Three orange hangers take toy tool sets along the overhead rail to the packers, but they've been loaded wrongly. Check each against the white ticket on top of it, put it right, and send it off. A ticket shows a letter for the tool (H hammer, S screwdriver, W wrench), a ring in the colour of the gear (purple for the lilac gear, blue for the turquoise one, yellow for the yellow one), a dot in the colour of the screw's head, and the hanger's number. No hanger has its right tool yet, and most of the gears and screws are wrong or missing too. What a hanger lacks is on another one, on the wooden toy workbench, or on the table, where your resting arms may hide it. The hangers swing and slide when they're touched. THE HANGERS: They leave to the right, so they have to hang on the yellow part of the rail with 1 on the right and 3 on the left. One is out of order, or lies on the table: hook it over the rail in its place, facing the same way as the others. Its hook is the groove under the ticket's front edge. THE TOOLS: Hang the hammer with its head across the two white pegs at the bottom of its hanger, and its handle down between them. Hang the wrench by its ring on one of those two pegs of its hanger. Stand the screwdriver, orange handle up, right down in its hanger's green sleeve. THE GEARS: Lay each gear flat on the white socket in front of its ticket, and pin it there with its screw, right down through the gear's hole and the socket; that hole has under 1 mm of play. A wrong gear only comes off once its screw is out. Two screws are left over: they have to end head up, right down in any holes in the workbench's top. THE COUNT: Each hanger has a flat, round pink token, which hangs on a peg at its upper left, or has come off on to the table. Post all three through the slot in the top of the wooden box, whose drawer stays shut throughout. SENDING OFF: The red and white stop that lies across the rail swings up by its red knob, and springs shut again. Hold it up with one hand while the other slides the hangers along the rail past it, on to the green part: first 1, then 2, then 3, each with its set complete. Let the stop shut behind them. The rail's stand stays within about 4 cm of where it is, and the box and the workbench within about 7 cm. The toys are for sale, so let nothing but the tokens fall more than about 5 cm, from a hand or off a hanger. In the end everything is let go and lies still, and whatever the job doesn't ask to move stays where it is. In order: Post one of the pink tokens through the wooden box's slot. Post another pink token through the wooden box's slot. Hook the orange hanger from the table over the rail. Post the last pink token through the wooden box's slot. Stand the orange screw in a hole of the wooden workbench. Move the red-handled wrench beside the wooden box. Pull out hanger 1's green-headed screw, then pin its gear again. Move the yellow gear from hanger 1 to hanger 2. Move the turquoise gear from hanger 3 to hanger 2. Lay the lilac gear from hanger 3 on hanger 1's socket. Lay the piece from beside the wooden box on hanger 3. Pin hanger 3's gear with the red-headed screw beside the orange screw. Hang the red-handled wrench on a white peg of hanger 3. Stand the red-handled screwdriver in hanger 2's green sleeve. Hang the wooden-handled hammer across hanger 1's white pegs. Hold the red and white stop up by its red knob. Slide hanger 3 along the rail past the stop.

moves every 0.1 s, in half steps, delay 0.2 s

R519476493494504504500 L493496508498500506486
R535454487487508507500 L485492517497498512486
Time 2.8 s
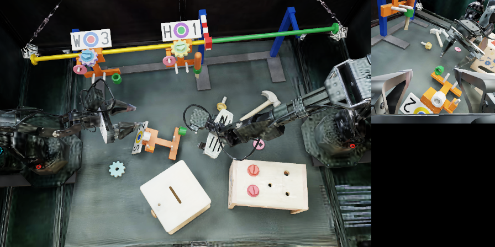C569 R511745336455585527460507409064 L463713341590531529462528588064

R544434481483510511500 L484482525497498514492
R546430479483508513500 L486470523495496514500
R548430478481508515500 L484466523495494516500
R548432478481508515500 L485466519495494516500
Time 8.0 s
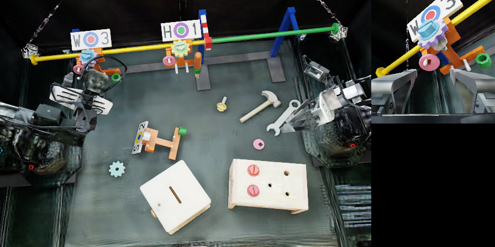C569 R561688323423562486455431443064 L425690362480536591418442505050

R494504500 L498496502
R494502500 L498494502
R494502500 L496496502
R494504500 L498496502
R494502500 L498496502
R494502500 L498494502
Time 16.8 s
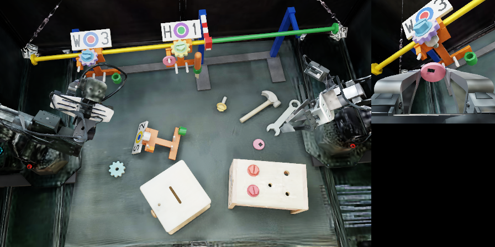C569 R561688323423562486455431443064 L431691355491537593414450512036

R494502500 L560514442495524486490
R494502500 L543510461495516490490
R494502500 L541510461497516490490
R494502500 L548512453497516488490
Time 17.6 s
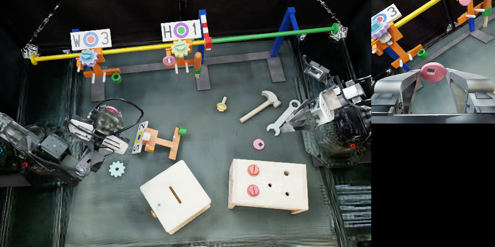C569 R561688323423562486455431443064 L449695337519541589414464535036

R494504500 L557510442497522486490
R494504500 L541506457497516490490
R494502500 L541508457497516490490
R494504500 L548508449495518486490
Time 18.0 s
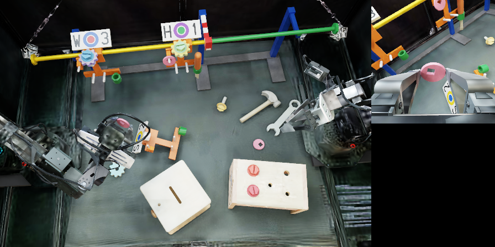C569 R561688323423562486455431443064 L458697328532540586416470545036

R494502500 L555508440495522486490
R494502500 L539504457497516490490
R494502500 L540506455497516490490
R494502500 L546508447495518488490
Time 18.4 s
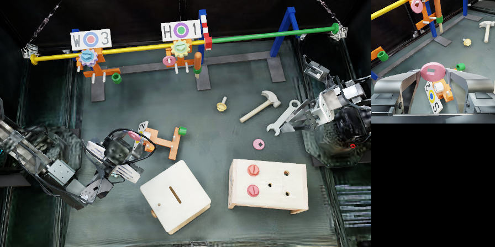C569 R561688323423562486455431443064 L466699319543540581419477555036

R494502500 L553510438495522486490
R494502500 L538506455497516490490
R494504500 L537506457497516490490
R494502500 L546506447495518486490
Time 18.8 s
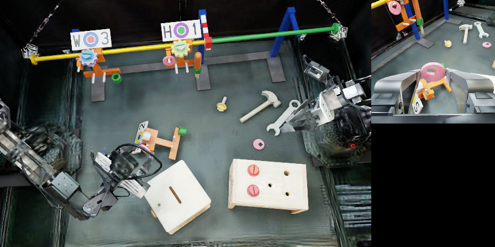C569 R561688323423562486455431443064 L473701310554539575425483563036

R494500500 L553508438495520484490
R494502500 L538504455497516490490
R494502498 L538504455497516490490
R494502500 L544502449495520488490
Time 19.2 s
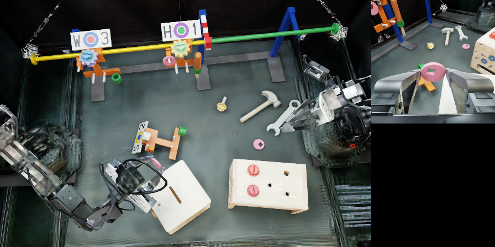C569 R561688323423562486455431443064 L481703301564536568431489571036

R494502498 L546504443495522486490
R494502500 L538502453495518488490
R494502500 L527510466497512492490
R494502500 L518518477496508494490
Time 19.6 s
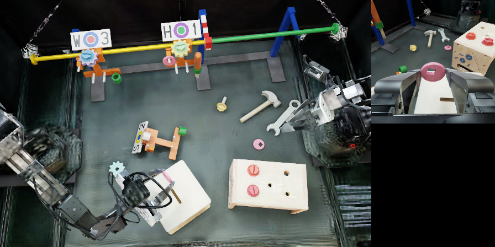C569 R561688323423562486455431443064 L488705292574533559439496579036

R494502500 L511518483496508496490
R494502500 L509516487498506496490
R494504500 L505512490
R494502500 L503512492500504498490
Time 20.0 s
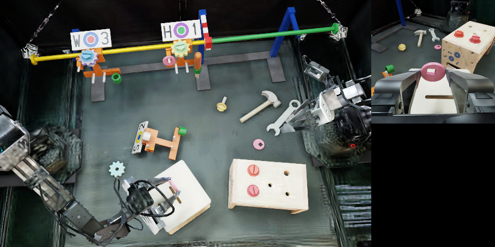C569 R561688323423562486455431443064 L491709288577532555442499581036

R494502500 L502510494
R494502500 L504512496498504498490
R494502500 L502510494
R494502500 L502506498
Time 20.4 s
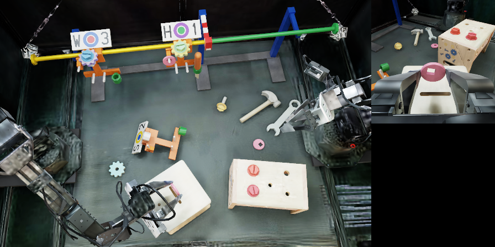C569 R561688323423562486455431443064 L492711286578531554443500582036

R494502500
R494502500 L498496504
R494502500 L498496502
R494502500 L498496504
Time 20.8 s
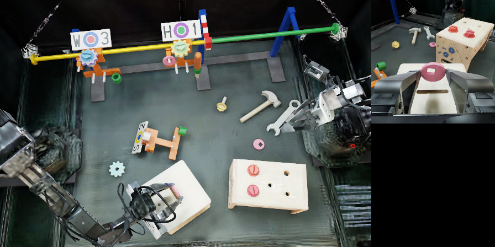C569 R561688323423562486455431443064 L492713285579531553444500583036

R494502500 L498494504
R494502500 L498496504
R494502500 L498494504
R494502500 L498496504
R494502500 L498498504
R494502500 L498494504
R494502500 L498498506
R494502502 L498496504
R494502500 L498496504
R494502500 L498496504
R494502500 L498496506
R494502500 L496496504
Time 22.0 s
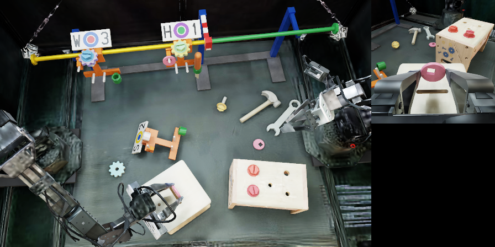C569 R561688323423562486455431443064 L492713285579531553444500583036

R494502500 L498494506
R494502500 L498494504
R494502500 L498496504
R494504502 L498496504
R494502500 L498496504
R494504500 L498496506
R494502500 L498496504
R494502500 L498496504
R494502500 L498496504
R494502500 L494502502
R494502500 L490510501500502498490
R494502500 L488514503
R494502500 L490510505
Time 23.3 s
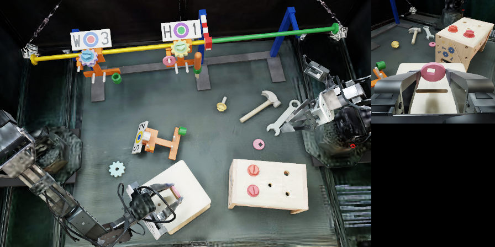C569 R561688323423562486455431443064 L492713285579531553444501583036

R494502500 L490510505
R494502500 L490512505
R494502500 L488514505
R494502500 L488514505
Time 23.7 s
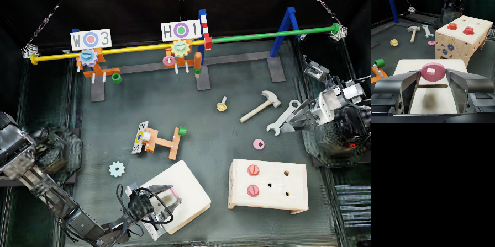C569 R561688323423562486455431443064 L491716284579531552445501583036

R494502500 L490508505
R496502500 L491502507
R496498500 L493500508
R496500500 L493498510
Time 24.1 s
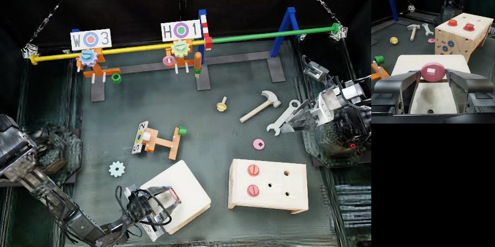C569 R561688323423562486455431443064 L490717284580531552445501584036

R496500500 L493498510
R496500500 L493500510
R496502500 L495498510
L495498508
R496500500 L495500508
R496500500 L495498508
R496500500 L495498508
R496498500 L495496508
R496500500 L495498510
L495498508
R496498500 L495498508
R496500500 L495498508
L495498510
R496500500 L495496508
R496500500 L495498508
L495496510
R496500500 L495496510
R496500500 L495498508
R496500500 L495498508
R496500500 L495498508
R496500500 L495498508
R496500500 L495504508
L495510508
R496500500 L493512510
R496500500 L493514508
R496500500 L493514510
